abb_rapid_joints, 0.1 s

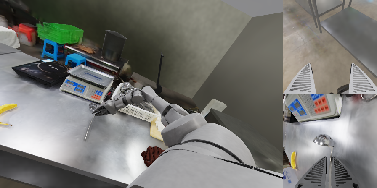R joints -28 -63 -22 -60 126 -63 -16, 569 -382 35, 47 48 -74, -44 -60 -67, 17. L joints 67 0 0 -102 0 54 1, 447 231 -197, 52 1 -85, 0 -100 -1, 119. Base. Head -48 39. Camera 48 -22 636, 49 -74 -46, -65 -66 37
T_ROB_R: MoveAbsJ [-27.5,-63.0,-22.2,-60.2,125.7,-63.1,-15.6], vmax, fine, tool0;
T_ROB_R: g_MoveTo 16.9;
T_ROB_L: MoveAbsJ [67.2,-0.1,0.3,-102.1,0.4,53.6,0.6], vmax, fine, tool0;
T_ROB_L: g_MoveTo 118.8;
Set_base [0.0,0.0,0.0];
Set_head [-48.1,38.9];

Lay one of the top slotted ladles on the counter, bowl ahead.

T_ROB_R: MoveAbsJ [-27.4,-63.1,-22.3,-60.4,125.7,-62.7,-15.7], vmax, fine, tool0;
T_ROB_R: g_MoveTo 21.2;
